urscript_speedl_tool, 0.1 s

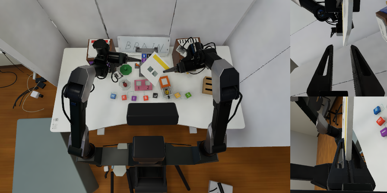R 102 715 371, -97 19 -17, 9 88 46, 5. L -38 693 421, 99 -3 -14, 10 87 49, 29. Camera 983, 0 95 32, 100 0 0

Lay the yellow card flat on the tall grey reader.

speedl(in_tool([-0.006, -0.003, -0.003, -0.02, -0.02, 0.02]), a=5) # right
rq_move(255) # right
speedl(in_tool([0.000, 0.000, 0.000, 0.00, 0.00, 0.00]), a=5) # left
rq_move(181) # left
